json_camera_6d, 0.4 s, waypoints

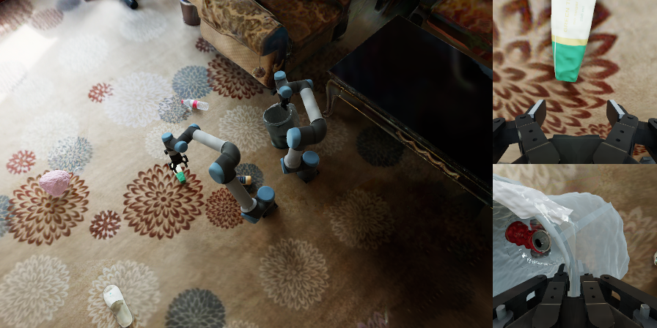R 287 -404 2510, 23 62 74, 62 -69 38, 7. L -461 37 2471, 21 75 62, 81 -49 32, 71. Camera 2345, 0 -46 -89
{"right": {"position": [0.287, -0.404, 2.510], "rotation": [-0.748, -0.373, 0.548, 0.620, -0.686, 0.380], "gripper": 0.007}, "left": {"position": [-0.461, 0.037, 2.471], "rotation": [-0.548, -0.438, 0.712, 0.809, -0.493, 0.319], "gripper": 0.071}}

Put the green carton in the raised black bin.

{"right": {"position": [0.205, -0.394, 2.507], "rotation": [-0.687, -0.406, 0.603, 0.681, -0.650, 0.338], "gripper": 0.000}, "left": {"position": [-0.528, -0.024, 2.545], "rotation": [-0.439, -0.459, 0.773, 0.867, -0.441, 0.231], "gripper": 0.072}}
